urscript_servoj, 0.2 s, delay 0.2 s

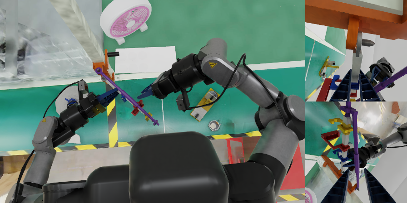R joints -49 -49 35 -107 76 -72 -80, 305 25 288, -20 76 -62, -59 41 70, 32. L joints 1 41 -19 -87 -30 -54 -69, 344 118 191, 50 -87 2, 17 12 98, 14. Camera 129 3 1147, 17 -1 -99, -8 -100 0
servoj([-0.8550, -0.8637, 0.6061, -1.8687, 1.3272, -1.2580, -1.3985]) # right
rq_move(174) # right
servoj([0.0183, 0.7089, -0.3372, -1.5153, -0.5296, -0.9338, -1.2095]) # left
rq_move(218) # left

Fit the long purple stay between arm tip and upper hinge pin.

servoj([-0.8564, -0.8643, 0.6071, -1.8693, 1.3272, -1.2595, -1.3986]) # right
servoj([0.0106, 0.7045, -0.3348, -1.4975, -0.5520, -0.9439, -1.1598]) # left
rq_move(255) # left
